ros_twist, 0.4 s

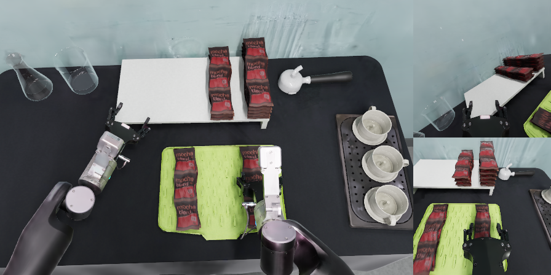R 425 -102 69, 76 2 -65, 4 -100 1, 69. L 571 219 111, 94 -32 -12, -34 -87 -36, 69. Camera 149 1 862, 43 3 -90, 3 -100 -2

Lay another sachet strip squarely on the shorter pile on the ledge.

right_twist: {linear: {x: -0.001, y: 0.001, z: -0.001}, angular: {x: 0.00, y: 0.00, z: 0.00}}
right_gripper: {position: 0.069}
left_twist: {linear: {x: 0.000, y: 0.000, z: 0.000}, angular: {x: 0.00, y: 0.00, z: 0.00}}
left_gripper: {position: 0.069}
